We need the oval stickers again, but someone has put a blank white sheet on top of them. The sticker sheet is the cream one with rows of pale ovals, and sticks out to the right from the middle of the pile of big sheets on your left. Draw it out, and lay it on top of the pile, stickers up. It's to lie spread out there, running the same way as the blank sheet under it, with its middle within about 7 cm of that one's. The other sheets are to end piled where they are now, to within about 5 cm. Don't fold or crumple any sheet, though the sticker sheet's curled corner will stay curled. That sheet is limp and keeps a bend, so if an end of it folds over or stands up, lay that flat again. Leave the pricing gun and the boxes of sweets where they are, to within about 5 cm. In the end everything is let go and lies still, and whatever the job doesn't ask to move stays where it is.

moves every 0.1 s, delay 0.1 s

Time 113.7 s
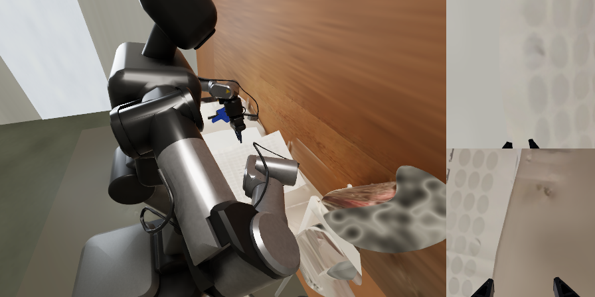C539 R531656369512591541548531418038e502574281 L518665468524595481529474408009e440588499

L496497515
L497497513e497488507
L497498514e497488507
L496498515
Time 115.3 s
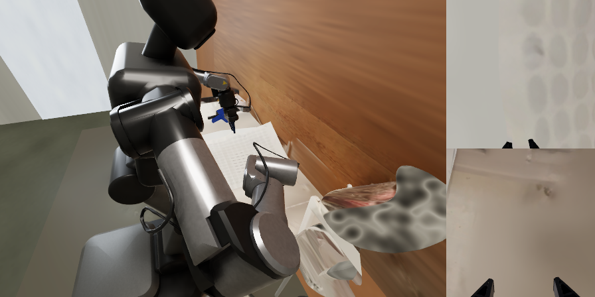C539 R531656369512591541548531418038e502574281 L510664490524595481529474408009e432579503

L496500515
L497500513
L497501513
L497501514
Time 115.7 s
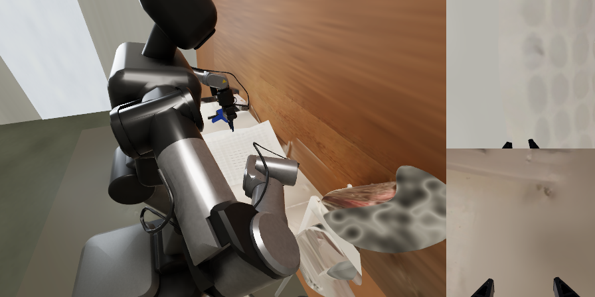C539 R531656369512591541548531418038e502574281 L508665495524595481529474408009e431579504

L496502515
L496502515
L496502515
L496501515
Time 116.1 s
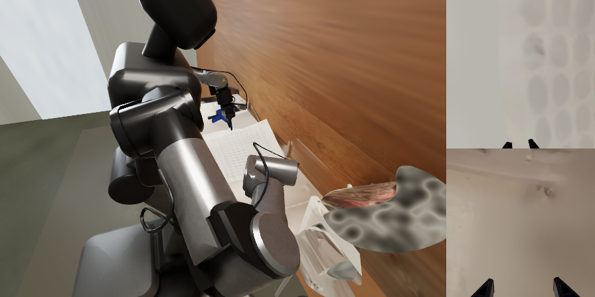C539 R531656369512591541548531418038e502574281 L506666501524595481529474408009e431578504

L496501514
L497501513
L497502513
L497503513
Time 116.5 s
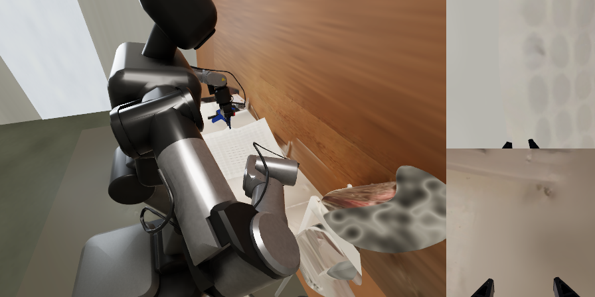C539 R531656369512591541548531418038e502574281 L505667506524595481529474408009e431578504

L497504513
L497504512
L498503512500501500492
L499503512
